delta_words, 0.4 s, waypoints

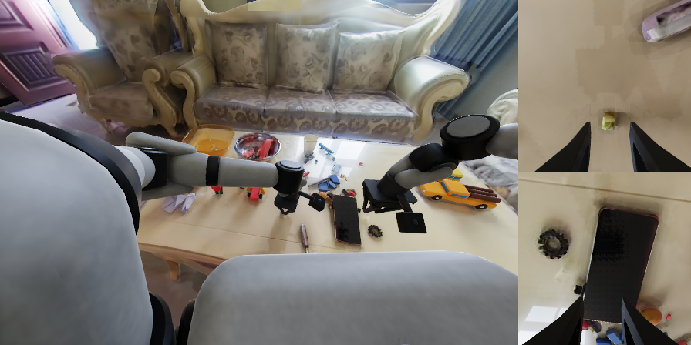R 323 410 252, -1 100 0, -100 -1 5, 29. L 95 503 311, 2 100 0, -39 0 -92, 30. Base. Camera 538, 0 72 70, 100 0 0

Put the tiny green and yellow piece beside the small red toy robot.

R right 0 tipaway 0 open 1 L left 10 down 17 away 8 cw 5 tipleft 1 open 1 B500500500
